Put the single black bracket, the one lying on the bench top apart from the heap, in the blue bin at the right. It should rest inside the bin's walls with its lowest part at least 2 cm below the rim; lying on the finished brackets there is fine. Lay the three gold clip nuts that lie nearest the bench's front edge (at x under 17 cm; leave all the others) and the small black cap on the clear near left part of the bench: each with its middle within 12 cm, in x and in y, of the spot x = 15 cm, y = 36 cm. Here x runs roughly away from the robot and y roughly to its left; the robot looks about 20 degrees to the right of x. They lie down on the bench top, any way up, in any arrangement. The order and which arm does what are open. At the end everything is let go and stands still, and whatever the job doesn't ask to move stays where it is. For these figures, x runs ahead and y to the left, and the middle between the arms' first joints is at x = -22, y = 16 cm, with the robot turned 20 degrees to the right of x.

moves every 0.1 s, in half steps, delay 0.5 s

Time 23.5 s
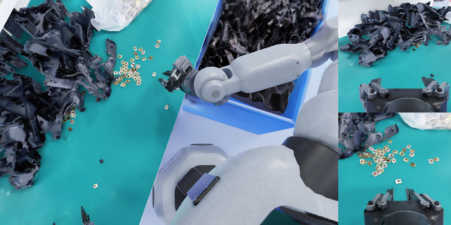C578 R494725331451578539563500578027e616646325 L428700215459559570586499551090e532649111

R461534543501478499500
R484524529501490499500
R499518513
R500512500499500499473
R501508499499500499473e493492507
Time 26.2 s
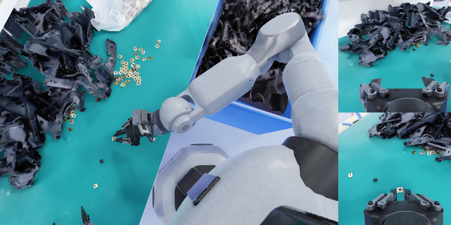C578 R450724258427564476476509597015e576657331 L428700215459559570586499551090e532649111

R499504499
hold
hold
hold
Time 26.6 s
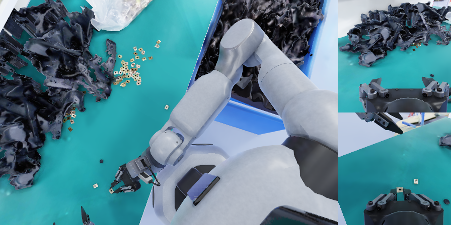C578 R454725223436561453441501581015e557659329 L428700215459559570586499551090e532649111

R500516500
R500530500
R501530499501500499514
R501520499501500499514
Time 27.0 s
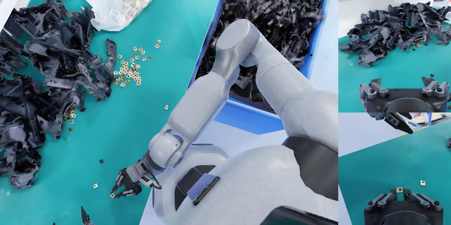C578 R454726223437561453441501580015e554658328 L428700215459559570586499551090e532649111

R500460497500500500512
R501406499
R496370496e482442530
R497372497e474434530
R500424497
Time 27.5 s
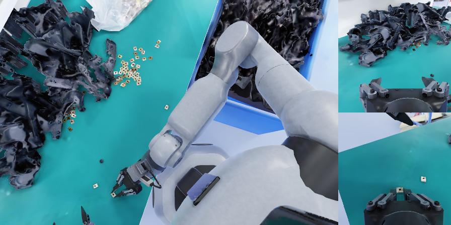C578 R454730223437562453441501581025e554657329 L428700215459559570586499551090e532649111

R500472497
hold
hold
hold
